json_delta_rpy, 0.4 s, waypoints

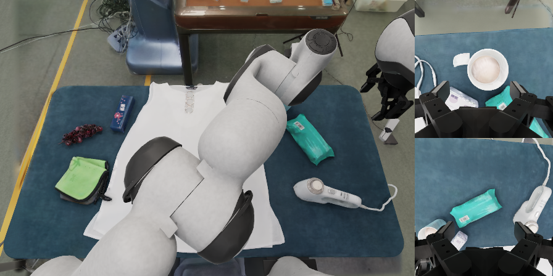R 466 -444 306, -5 -1 -100, -100 -2 5, 85. L 621 -297 150, 26 -13 -96, -13 -99 10, 85. Camera 151 3 837, 39 0 -92, -2 -100 -1

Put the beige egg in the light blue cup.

{"right": {"position": {"x": 0.1, "y": 0.2, "z": 0.1}}, "left": {"position": {"x": -23.9, "y": 23.4, "z": -18.3}, "rotation": {"roll": 2.3, "pitch": 7.6, "yaw": 31.5}}}
